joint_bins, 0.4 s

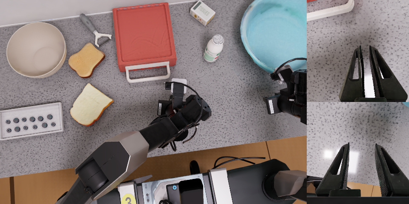R joints -5 81 -42 19 7 -12, 262 -332 127, 42 6 -91, 15 -99 0, 33. L joints -61 127 -85 15 34 -38, 310 -44 87, 63 -13 -76, -21 -98 -1, 14. Camera 109 54 987, 22 -3 -98, -15 -99 0

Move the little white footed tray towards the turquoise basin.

128 128 128 128 128 128 87 145 96 187 95 121 140 38
